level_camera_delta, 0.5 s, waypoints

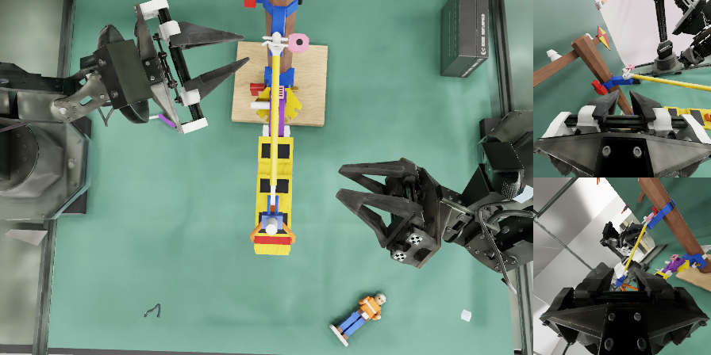R 86 515 83, -91 -17 38, 16 69 70, 44. L -52 488 243, 93 12 35, 28 39 -88, 21. Camera 795, -3 98 17, 100 3 0

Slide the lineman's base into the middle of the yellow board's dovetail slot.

R525563432540452467501 L500500500500500500501
